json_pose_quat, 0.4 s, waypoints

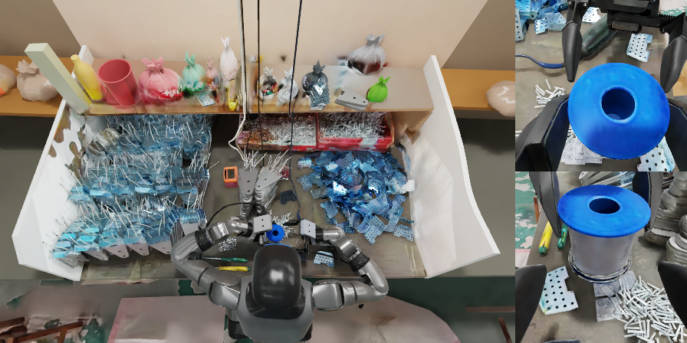R 203 -37 112, 3 95 -31, 100 -4 -1, 81. L 204 -2 131, 6 -84 -54, -100 -9 3, 61. Camera -107 45 1157, 47 2 -88, 4 -100 0
{"right": {"position": [0.203, -0.037, 0.112], "rotation": [0.411, -0.585, -0.559, -0.420], "gripper": 0.081}, "left": {"position": [0.204, -0.002, 0.131], "rotation": [0.334, 0.653, -0.585, 0.347], "gripper": 0.061}}

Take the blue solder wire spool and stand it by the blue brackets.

{"right": {"position": [0.203, -0.024, 0.109], "rotation": [0.409, -0.586, -0.559, -0.420], "gripper": 0.082}, "left": {"position": [0.206, -0.006, 0.140], "rotation": [0.340, 0.641, -0.585, 0.361], "gripper": 0.020}}
